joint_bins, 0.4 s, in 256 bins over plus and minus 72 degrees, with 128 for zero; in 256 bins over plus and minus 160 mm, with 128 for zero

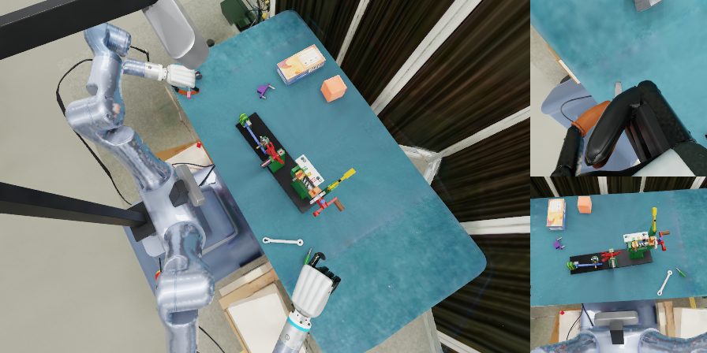R joints -29 -100 108 -87 157 74 51, 301 -357 300, 42 43 -80, 45 66 60, 28, tips -37 93 115, -58 117 140, -43 77 79, -57 76 66, -73 78 56. L joints -26 -73 49 -64 80 94 -5, 219 460 49, -15 -26 -95, 90 -44 -1, 13, tips 11 97 114, 35 116 139, 30 83 80, 44 81 69, 59 84 56. Camera 197 -224 1051, 12 20 -97, 87 -50 0

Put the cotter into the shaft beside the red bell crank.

128 128 128 128 128 128 128 86 128 128 128 128 128 128 128 128 128 128 128 128 128 128 128 93 146 138 94 139 118 107 0 128 128 128 128 128 128 128 128 128 128 128 128 128 128 128
